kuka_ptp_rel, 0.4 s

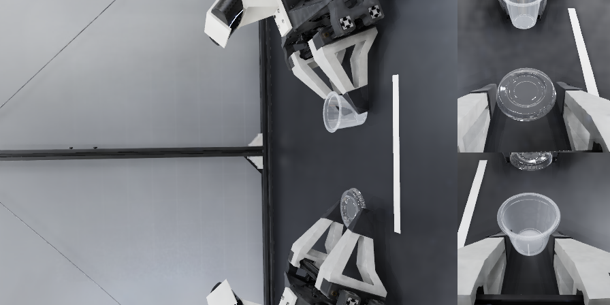R joints -19 27 56 -20 -63 3, 65 -63 10, -1 93 -36, 100 1 -2, 28. L joints 17 27 60 18 -66 -1, 64 67 17, 0 -93 -36, -100 0 0, 46. Camera -300 -8 209, 99 1 -16, -16 2 -99

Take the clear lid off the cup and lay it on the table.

R: PTP_REL {A1 -0.01, A2 0.03, A3 -0.25, A4 -0.29, A5 0.19, A6 -0.55}
R: GRIP(60.6)
L: PTP_REL {A1 0.24, A2 -0.19, A3 -0.16, A4 0.54, A5 0.33, A6 -0.12}
L: GRIP(60.6)
